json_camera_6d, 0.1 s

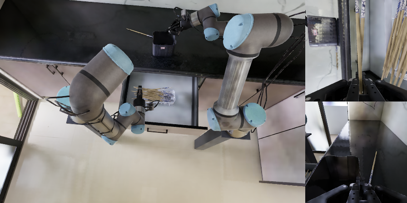R 93 -450 1179, -83 18 53, 3 -93 36, 4. L -82 -87 1190, -1 -78 63, -9 63 77, 5. Camera 1054, 2 -36 -93
{"right": {"position": [0.093, -0.450, 1.179], "rotation": [-0.556, -0.314, -0.769, 0.028, -0.932, 0.361], "gripper": 0.004}, "left": {"position": [-0.082, -0.087, 1.190], "rotation": [0.996, 0.045, 0.073, -0.086, 0.630, 0.772], "gripper": 0.005}}

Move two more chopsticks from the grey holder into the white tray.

{"right": {"position": [0.093, -0.450, 1.179], "rotation": [-0.557, -0.314, -0.769, 0.028, -0.932, 0.361], "gripper": 0.003}, "left": {"position": [-0.081, -0.087, 1.191], "rotation": [0.996, 0.045, 0.076, -0.087, 0.637, 0.766], "gripper": 0.000}}
